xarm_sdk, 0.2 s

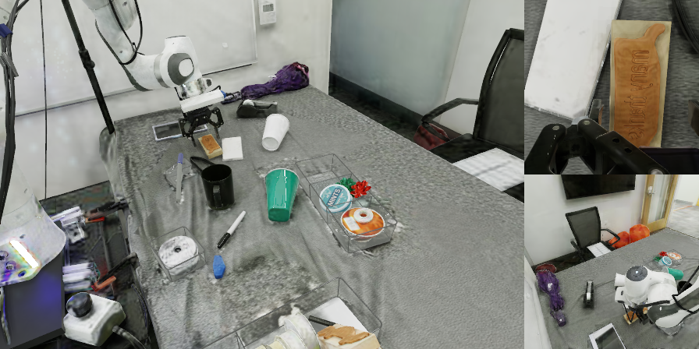R 512 319 28, 7 -17 -98, -100 4 -8, 76. Camera 256 -734 628, 32 75 -58, 90 -44 -6
arm.set_servo_cartesian([512.5, 318.6, 27.9, -175.5, -9.4, -93.2])
arm.set_gripper_position(785)

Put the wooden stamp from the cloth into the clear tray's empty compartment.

arm.set_servo_cartesian([519.8, 322.6, 18.6, -173.5, -8.9, -94.1])
arm.set_gripper_position(783)
